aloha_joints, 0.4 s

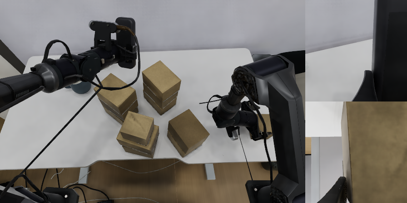R joints 17 140 -46 -80 59 4, 271 -411 78, 10 -86 -50, 99 10 2, 99. L joints -24 99 -60 -8 -4 0, 448 92 322, 77 -38 -52, -36 -92 14, 62. Camera -1 3 770, 48 1 -88, -3 -100 -3
[-0.419, 1.736, -1.045, -0.132, -0.077, -0.007, 0.62, 0.293, 2.451, -0.794, -1.389, 1.034, 0.064, 1.00]

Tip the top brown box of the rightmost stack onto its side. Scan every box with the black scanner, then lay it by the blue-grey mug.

[-0.489, 1.880, -1.164, -0.103, -0.290, 0.013, 0.45, 0.297, 2.256, -0.804, -1.150, 1.078, -0.115, 1.00]
